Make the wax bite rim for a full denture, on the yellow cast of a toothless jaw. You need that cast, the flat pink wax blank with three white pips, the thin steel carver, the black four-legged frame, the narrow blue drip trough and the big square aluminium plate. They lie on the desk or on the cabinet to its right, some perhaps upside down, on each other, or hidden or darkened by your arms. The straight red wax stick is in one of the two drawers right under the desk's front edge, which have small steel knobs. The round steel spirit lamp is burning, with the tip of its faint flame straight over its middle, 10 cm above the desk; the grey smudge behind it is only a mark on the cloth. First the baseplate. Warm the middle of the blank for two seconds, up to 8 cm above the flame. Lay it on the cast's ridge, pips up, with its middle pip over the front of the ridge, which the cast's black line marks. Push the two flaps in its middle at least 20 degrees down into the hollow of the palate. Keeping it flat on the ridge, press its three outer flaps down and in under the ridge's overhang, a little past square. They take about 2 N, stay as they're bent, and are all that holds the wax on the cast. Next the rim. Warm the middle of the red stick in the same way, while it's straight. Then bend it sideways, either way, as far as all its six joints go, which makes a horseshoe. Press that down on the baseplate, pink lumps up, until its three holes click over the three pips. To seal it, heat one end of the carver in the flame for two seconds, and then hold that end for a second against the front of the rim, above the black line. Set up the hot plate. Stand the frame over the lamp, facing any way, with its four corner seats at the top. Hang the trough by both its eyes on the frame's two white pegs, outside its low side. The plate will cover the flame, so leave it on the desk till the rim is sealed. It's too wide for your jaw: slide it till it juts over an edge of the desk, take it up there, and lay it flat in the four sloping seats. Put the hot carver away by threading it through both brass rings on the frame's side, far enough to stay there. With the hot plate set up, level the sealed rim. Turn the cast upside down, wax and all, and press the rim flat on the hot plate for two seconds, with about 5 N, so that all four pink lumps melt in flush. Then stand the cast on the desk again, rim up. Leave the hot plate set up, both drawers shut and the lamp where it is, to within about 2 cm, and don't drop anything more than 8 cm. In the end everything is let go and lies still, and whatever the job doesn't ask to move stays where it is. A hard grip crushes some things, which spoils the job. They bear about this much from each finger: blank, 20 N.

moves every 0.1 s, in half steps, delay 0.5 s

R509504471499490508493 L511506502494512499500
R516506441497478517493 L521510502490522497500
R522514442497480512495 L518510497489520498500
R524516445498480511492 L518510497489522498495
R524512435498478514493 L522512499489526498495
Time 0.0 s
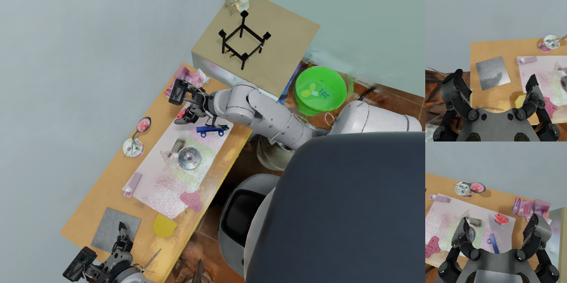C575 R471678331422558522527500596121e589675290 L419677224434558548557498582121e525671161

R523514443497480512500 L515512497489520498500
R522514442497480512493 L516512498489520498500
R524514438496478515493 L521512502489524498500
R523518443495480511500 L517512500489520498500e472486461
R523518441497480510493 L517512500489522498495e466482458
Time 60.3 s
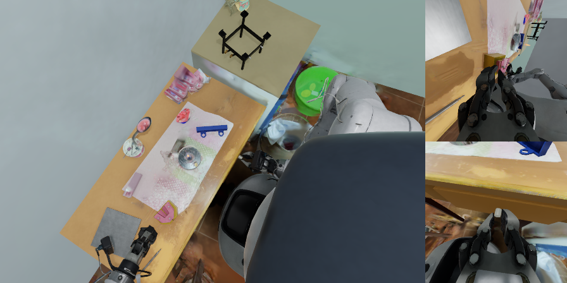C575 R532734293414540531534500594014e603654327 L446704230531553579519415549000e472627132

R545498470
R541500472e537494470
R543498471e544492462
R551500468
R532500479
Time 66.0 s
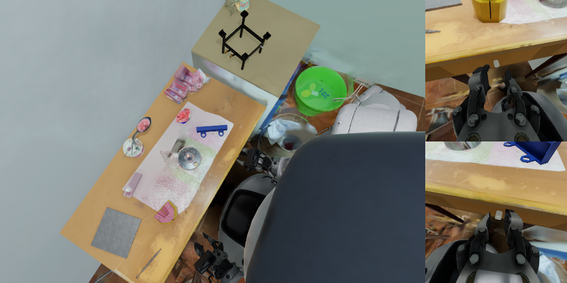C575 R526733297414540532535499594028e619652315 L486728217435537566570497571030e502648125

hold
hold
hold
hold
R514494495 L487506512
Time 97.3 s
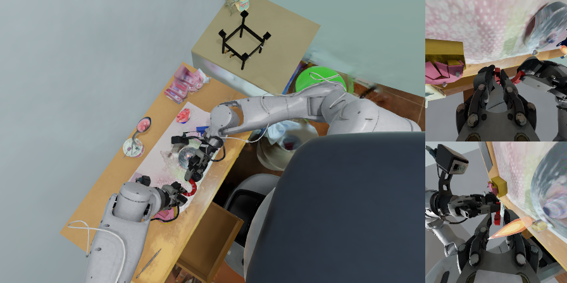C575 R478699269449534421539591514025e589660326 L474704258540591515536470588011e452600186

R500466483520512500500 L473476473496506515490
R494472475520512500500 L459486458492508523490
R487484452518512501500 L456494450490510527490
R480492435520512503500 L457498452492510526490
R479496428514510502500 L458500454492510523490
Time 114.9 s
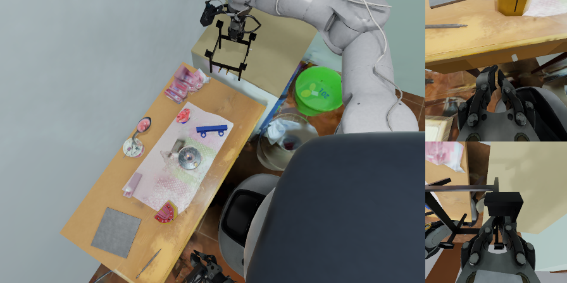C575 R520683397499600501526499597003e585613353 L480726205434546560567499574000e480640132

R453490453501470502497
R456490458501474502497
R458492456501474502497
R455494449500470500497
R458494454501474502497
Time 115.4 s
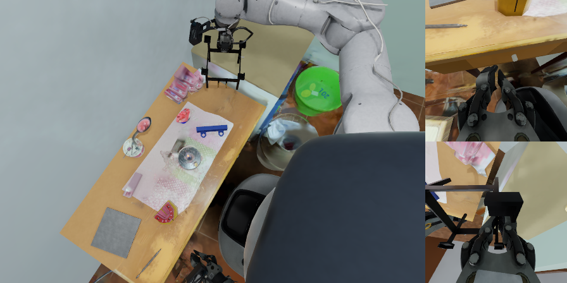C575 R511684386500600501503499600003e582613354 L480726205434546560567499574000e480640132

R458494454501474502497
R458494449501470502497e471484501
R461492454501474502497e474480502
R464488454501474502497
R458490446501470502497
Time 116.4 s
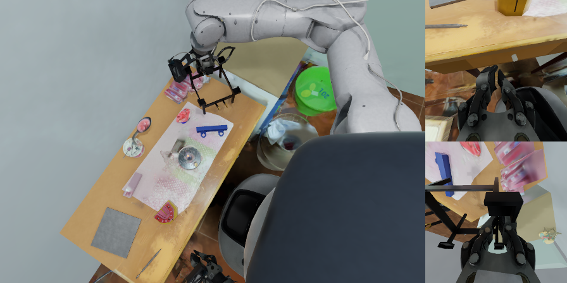C575 R492683362499600500456500590003e571611354 L480726205434546560567499574000e480640132

R466490443501470502497
R466492448501474502497
R468492446501474502497
R466494440501470502497e460476490
R471494447500474503497e464470492
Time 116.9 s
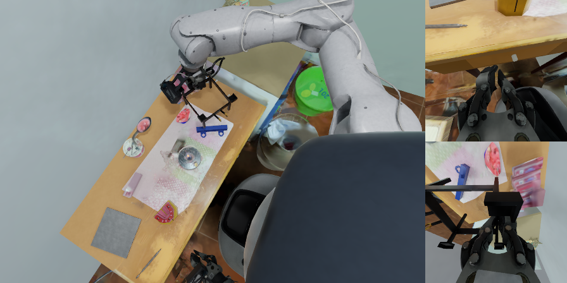C575 R485683349500600500437500578003e563609353 L480726205434546560567499574000e480640132

R472490451501474502497
R469490444501470502497
R471492447501474502497
R471496447501474502497
R468498439501470502497e453478477
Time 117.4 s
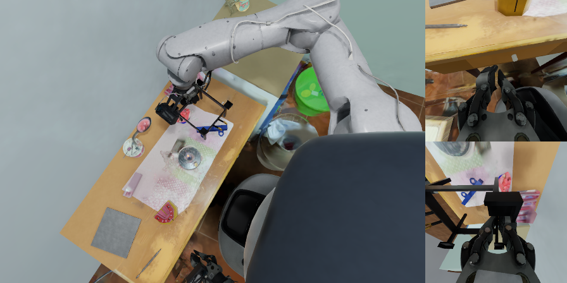C575 R478684335499600499420500561003e555607351 L480726205434546560567499574000e480640132

R473498446501476502497e457474479
R476502453504476502497
R473510446502472503497
R476514443501474502497
R479522444500476500497
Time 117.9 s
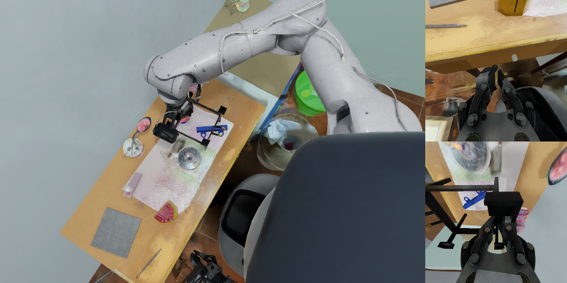C575 R472684320500600497408501540003e546605348 L480726205434546560567499574000e480640132

R480530443500474500497
R483532443500474500497e461508471
R489518461500484500497e475498479
R490512473501488502497
R485512476502488503497
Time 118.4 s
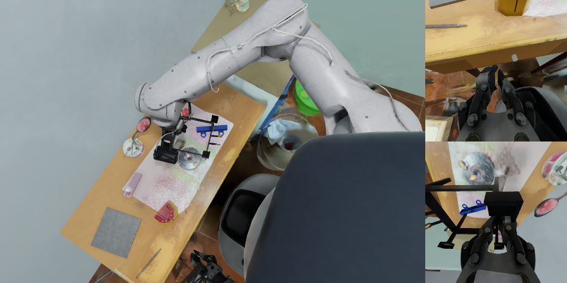C575 R466687307499600499402499519003e536604342 L480726205434546560567499574000e480640132

R489514471501488502497
R489510475500490500497
R491506482500492500497
R491504487500492503497e486486488
R492504486500494503497e486480488
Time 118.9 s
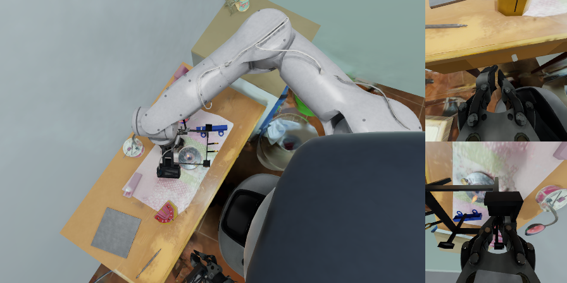C575 R464694297499600499400499503003e529607337 L480726205434546560567499574000e480640132

R491502494504494502497
R488500491503494500497
R490502490501494502497
R494500495
R496498498e495488496
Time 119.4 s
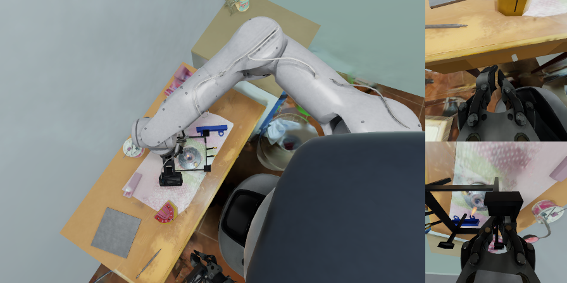C575 R463697292500600498400500496003e526608334 L480726205434546560567499574000e480640132

R494494499e495486496
R494494505
R494494502
R494494502
R494494502
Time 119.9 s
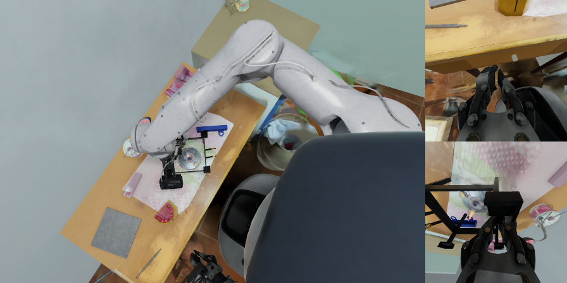C575 R463699290500600498400500493003e524607332 L480726205434546560567499574000e480640132

R496496501
hold
hold
hold
R500506500
R501512502499502498497
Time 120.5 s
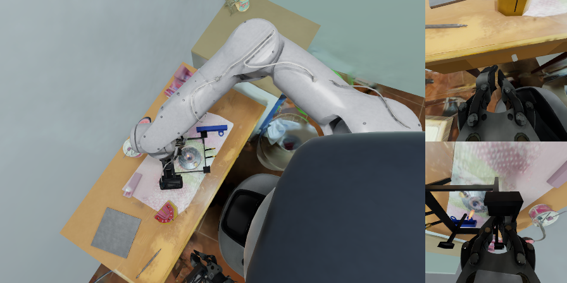C575 R462698290499600499400499492003e524606332 L480726205434546560567499574000e480640132

R503516500
R504514499
R505512496e492486493
R503512498e490482490
R501508504
R500508503
R503506500499500498519
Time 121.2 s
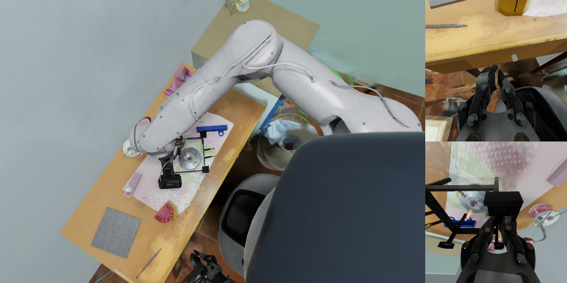C575 R461699291499600499400499493003e523606331 L480726205434546560567499574000e480640132

R504504499499500498519
R504504499499500498514e498494497
R504504499e498494497
hold
hold
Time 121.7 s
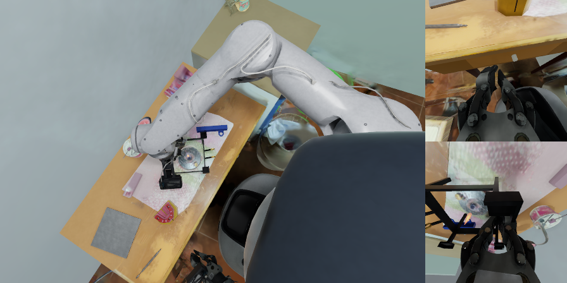C575 R461701290499600498400499493006e522605330 L480726205434546560567499574000e480640132

hold
hold
hold
hold
hold
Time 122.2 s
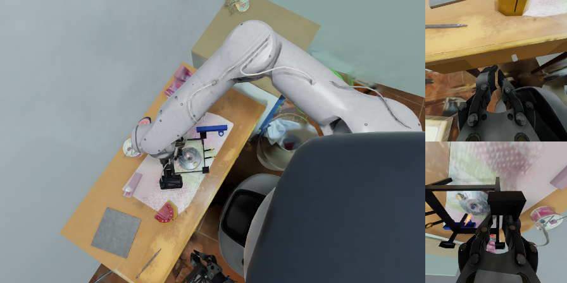C575 R462702290500600498400500493020e522604330 L480726205434546560567499574000e480640132

R498480501
R500460503
R498440504
R498434504
R496430495
R496432488500502503500e505444494
R492452462495510504500e497456485
R490472443494516505500
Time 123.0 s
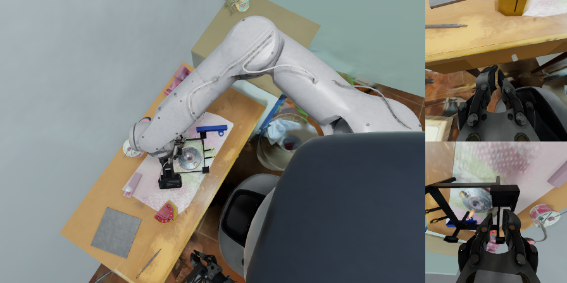C575 R462695290501600497400501493020e523600330 L480726205434546560567499574000e480640132

R495488429492516503500
R494494425492516503500
R495498442494510502500
R496500441494510502500
R495502432491516502500
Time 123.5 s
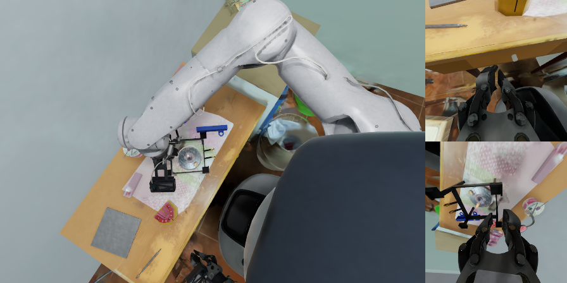C575 R461682284498600494400498502020e523590328 L480726205434546560567499574000e480640132

R497502442493512500500e486520488
R497508442494512502500e486528488
R495512432490516503500
R500510443491510502500
R499514444493510500505
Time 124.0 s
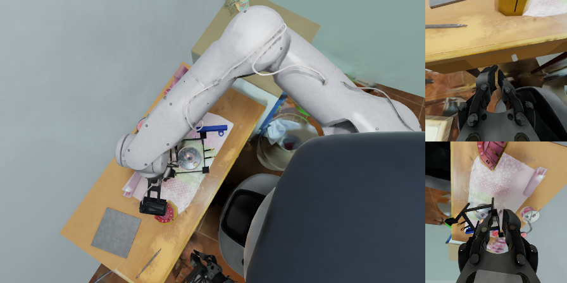C575 R458681267494599488402496517020e519590323 L480726205434546560567499574000e480640132

R496518434491516502505
R499516444493512500500
R500520446493510500500
R494526438492514503500
R500524446493510500500e487538479
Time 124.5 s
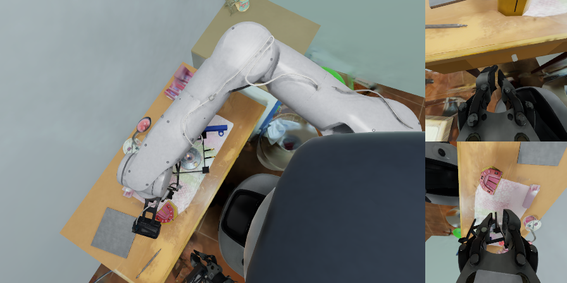C575 R456682254489598483405495530022e515595319 L480726205434546560567499574000e480640132

R500526446493510500500e489544478
R495532439491516502500
R503528446491510502500
R501530447493510500500
R495536442494514502500
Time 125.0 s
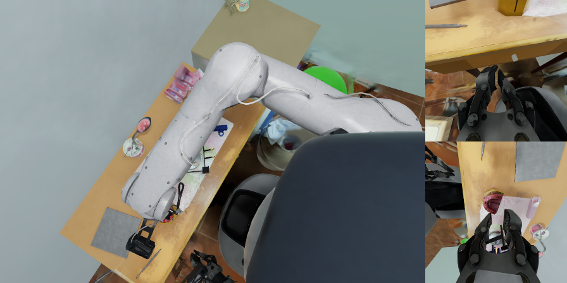C575 R455687240485597478409495541025e511601312 L480726205434546560567499574000e480640132

R501532447494510502500
R502534449493508500500
R496534451493512500500
R499534451494512502500e499548468
R503520470496504501500e503536483
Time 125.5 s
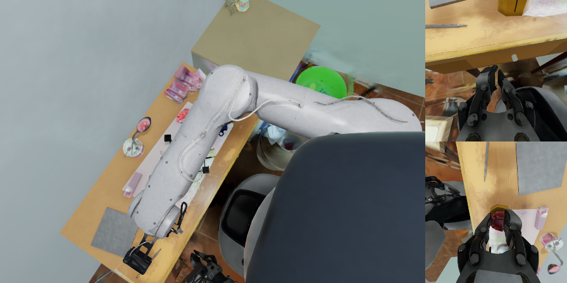C575 R453695227479595475416496554025e508609305 L480726205434546560567499574000e480640132

R505516474496504498500
R498516474497506500500
R501516472496504501500
R502514479497504500500
R501512484498504501500
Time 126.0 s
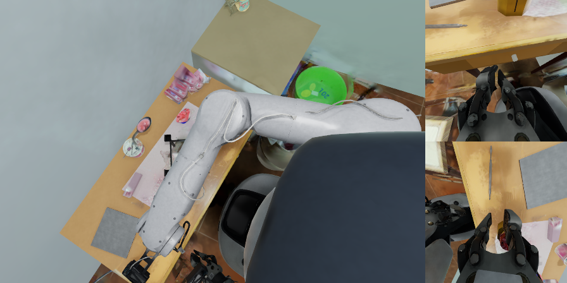C575 R452702217476593472420498560025e507617298 L480726205434546560567499574000e480640132

R501510484e506524491
R502512486497502500500e506526491
R503510483496504498500
R501508484
R502504489
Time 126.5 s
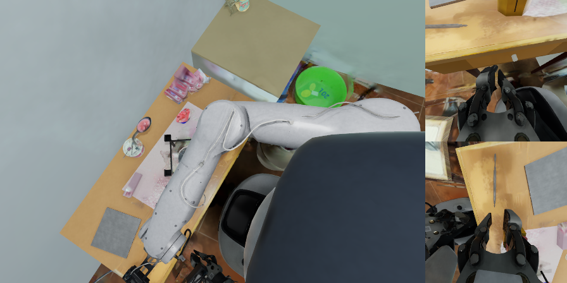C575 R451704212473592471424498565025e507622294 L480726205434546560567499574000e480640132

R504504495
hold
hold
hold
hold
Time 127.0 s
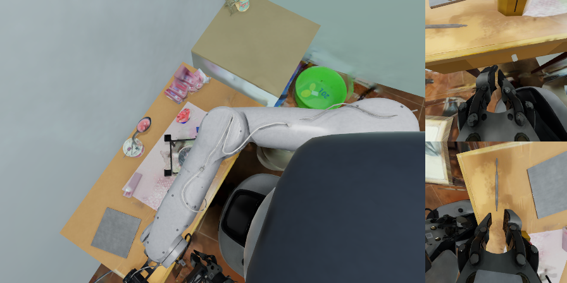C575 R451706209473592470425499566025e508625291 L480726205434546560567499574000e480640132

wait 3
R495516494
R490530490
R492534489
R496522491
R496518491
R494516492e508524487
R495516494e509526488
R500514493
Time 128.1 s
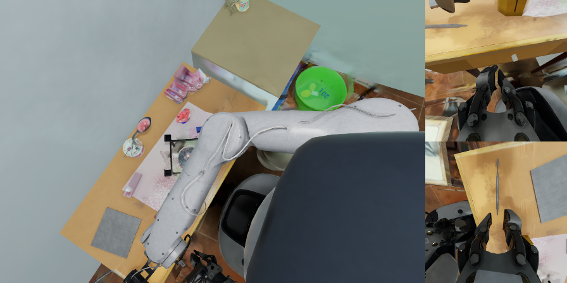C575 R450711207473592470425499566025e509628289 L480726205434546560567499574000e480640132

R499508496
R496508495
R495510494
R498510497
R499506498500502500475
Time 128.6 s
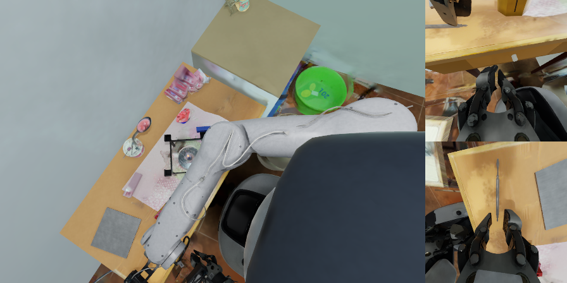C575 R449715206473592470425499566025e510632285 L480726205434546560567499574000e480640132

R499502498500502500475e504510499
R502500499500500500486e504510499
R502500499499500498495
R501500502499500498495
R498500501499500498495
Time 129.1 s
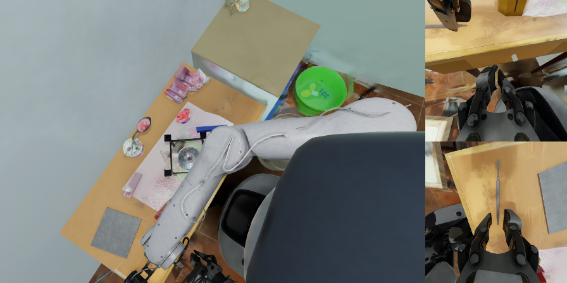C575 R448717205473591470425499566014e510633283 L480726205434546560567499574000e480640132

hold
hold
hold
hold
R506474505500502500495
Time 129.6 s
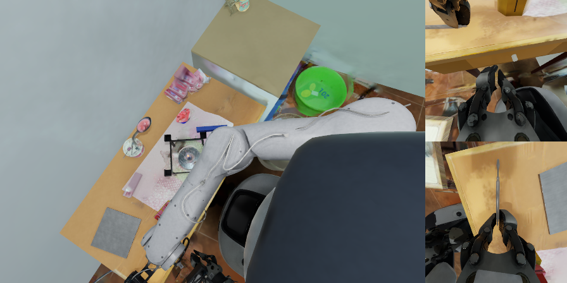C575 R448717205473591470425499566005e511634283 L480726205434546560567499574000e480640132

R511448512500504497495
R528424531499508496495
R542416554500512493495
R552412564498514491495e511482596
R550412565497514492495e518484589
R552412561497514492495
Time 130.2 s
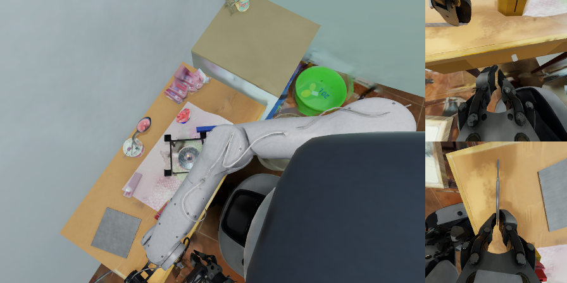C575 R450713206474592471426501567005e511633288 L480726205434546560567499574000e480640132

R552412564498514491495
R550416565500514493495
R547420567500516493495
R548430569498516491495
R545438571498516491495
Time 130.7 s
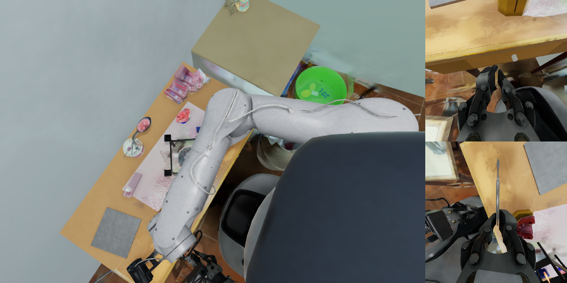C575 R464692220479594473436507577005e513626307 L480726205434546560567499574000e480640132

R538456569500514493495
R533466565498514494495
R528476551499512496495
R525484554501512494495e535466544
R528490561500512493495e543462548
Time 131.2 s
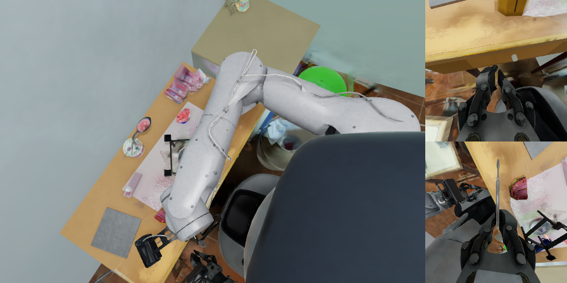C575 R477674237485596475449514585005e519619323 L480726205434546560567499574000e480640132

R519494560501512494495
R519502560501512494495
R525510564500514493495
R523512562500514493495
R522520561498512491495e551484532
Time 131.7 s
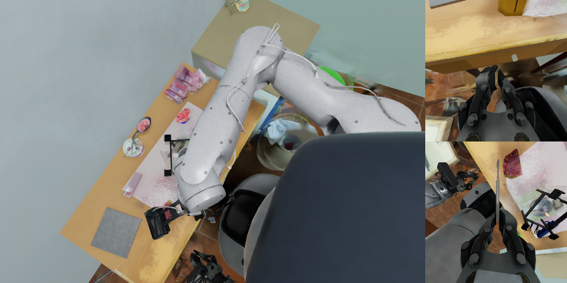C575 R485669251488596476459518590005e529615335 L480726205434546560567499574000e480640132

R522528563500512490495e553484531
R518530571501514492495
R510518545501508494495
R512522543501510494495
R516528555500512493495
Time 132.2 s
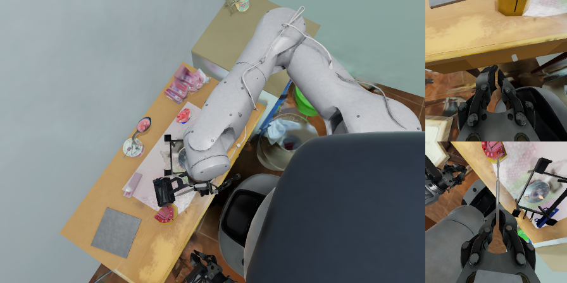C575 R491671265492597476470521593005e541613345 L480726205434546560567499574000e480640132

R519534563498514491495
R513524548499510496495
R511520539499508496495e527490510
R509518536499508496495e523488508
R506516535502508496495
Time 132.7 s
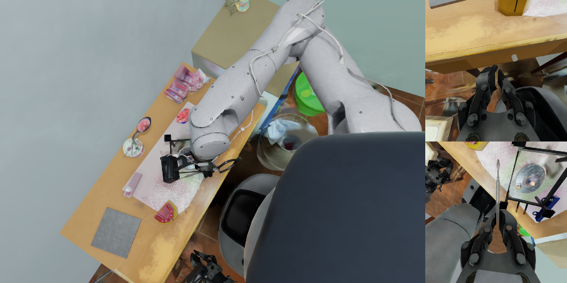C575 R495677279496597477480522596005e551611350 L480726205434546560567499574000e480640132

R504512529500506497495
R504510522
R504510519500504497495
R505508516
R503508515
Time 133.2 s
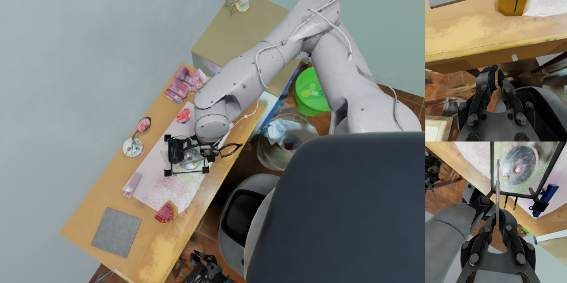C575 R498683289499597476489523597005e559611352 L480726205434546560567499574000e480640132

R505508514500504497495
R505508514
R503506510
R502504506
hold
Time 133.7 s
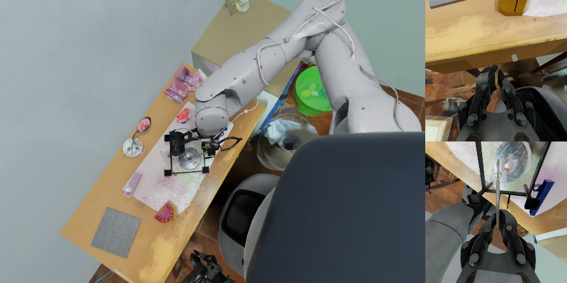C575 R499685293500597476491524597005e562611353 L480726205434546560567499574000e480640132

hold
hold
hold
hold
hold
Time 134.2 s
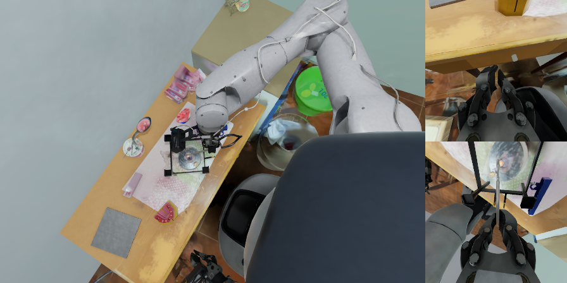C575 R499686295500597476493524597005e564611353 L480726205434546560567499574000e480640132

hold
hold
hold
hold
hold
hold
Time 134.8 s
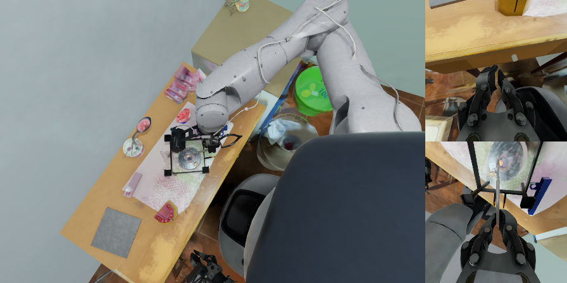C575 R499686295500597476493524597005e564611353 L480726205434546560567499574000e480640132

hold
hold
hold
hold
hold
